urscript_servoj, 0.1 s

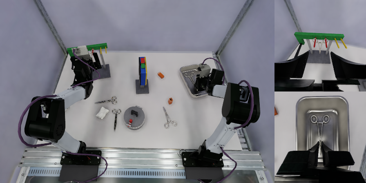R joints -13 110 54 14 -21 -19, 453 -358 22, 76 19 -62, 26 -97 1, 9. L joints -7 93 49 40 -19 -2, 487 303 215, 98 21 -6, 22 -98 3, 82. Camera -110 12 854, 52 2 -85, 2 -100 -1
servoj([-0.2334, 1.9196, 0.9476, 0.2501, -0.3680, -0.3235]) # right
rq_move(228) # right
servoj([-0.1237, 1.6221, 0.8575, 0.7018, -0.3334, -0.0430]) # left
rq_move(5) # left

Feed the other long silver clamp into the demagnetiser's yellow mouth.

servoj([-0.2332, 1.8174, 1.0202, -0.0116, -0.3620, -0.3198]) # right
rq_move(255) # right
servoj([-0.1761, 1.6000, 0.8739, 0.5219, -0.4444, -0.3382]) # left
rq_move(8) # left
